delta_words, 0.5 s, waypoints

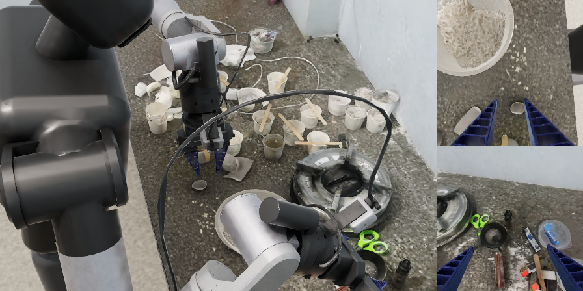R 251 799 538, 72 60 35, 45 -1 -89, 103. L -25 885 831, 9 92 -37, -98 1 -19, 41. Camera 979, 0 70 72, 100 0 0

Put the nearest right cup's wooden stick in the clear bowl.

R right 0 tipaway 0 L left 6 down 11 away 81 tipaway 2 cw 2 tipleft 1 close 9
